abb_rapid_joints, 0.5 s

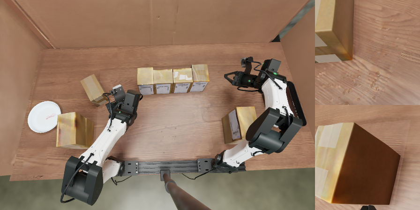R joints -26 108 83 -48 -54 -21, 427 -311 174, 54 60 -58, 24 -78 -58, 0. L joints -21 77 44 -24 -41 -34, 329 240 136, 62 44 -65, 47 -87 -14, 93. Camera 34 43 908, 32 0 -95, -3 -100 -1
T_ROB_R: MoveAbsJ [-26.0,107.7,83.1,-47.8,-53.6,-20.9], vmax, fine, tool0;
T_ROB_R: g_MoveTo 0.0;
T_ROB_L: MoveAbsJ [-21.0,77.1,43.9,-24.4,-40.6,-33.9], vmax, fine, tool0;
T_ROB_L: g_MoveTo 93.1;

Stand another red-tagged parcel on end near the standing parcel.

T_ROB_L: MoveAbsJ [-14.1,76.1,35.5,-9.2,-49.6,-33.2], vmax, fine, tool0;
T_ROB_L: g_MoveTo 93.5;
